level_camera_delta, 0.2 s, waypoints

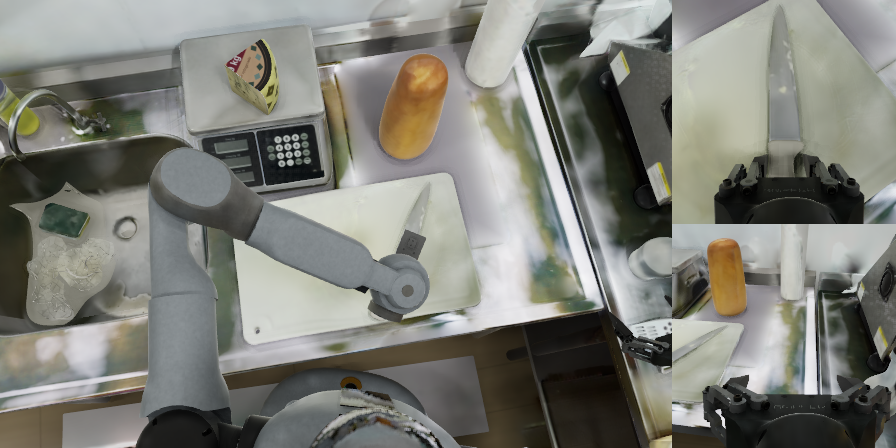R 517 929 154, -22 57 79, 96 0 27, 102. L 131 1133 256, 12 95 29, 92 0 -39, 43. Camera 1405, 0 95 31, 100 0 0

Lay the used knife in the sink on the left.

L501484501500500500457
